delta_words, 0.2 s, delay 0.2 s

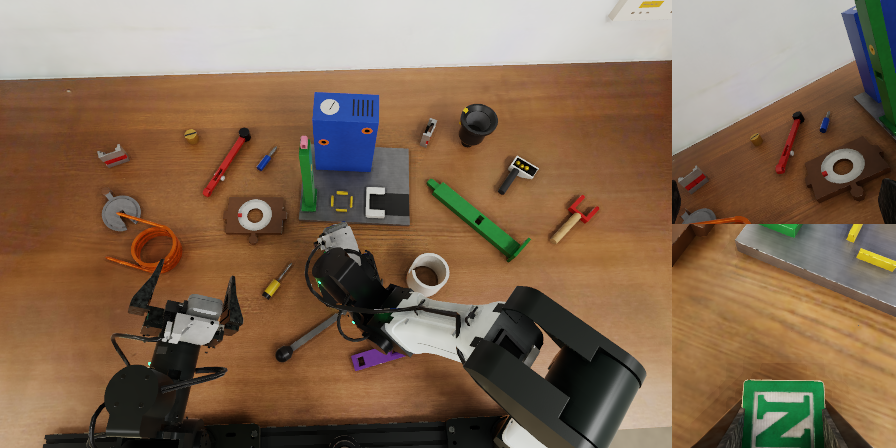R 3 765 238, -28 71 65, 92 0 39, 30. L -198 610 163, 10 9 99, 90 42 -13, 100. Camera 787, 1 93 37, 100 -1 0

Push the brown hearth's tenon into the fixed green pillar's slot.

R right 1 down 1 tipaway 0 close 30 L right 0
